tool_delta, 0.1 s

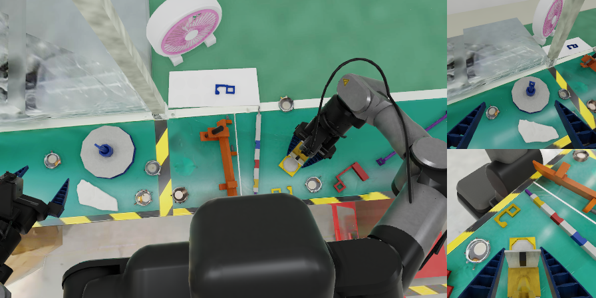R 214 1083 157, -43 75 -51, -76 0 65, 51. L -424 896 85, 24 56 79, 96 0 -29, 101. Camera 1147, 0 99 17, 100 0 0

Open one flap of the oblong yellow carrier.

R499499498500499500515
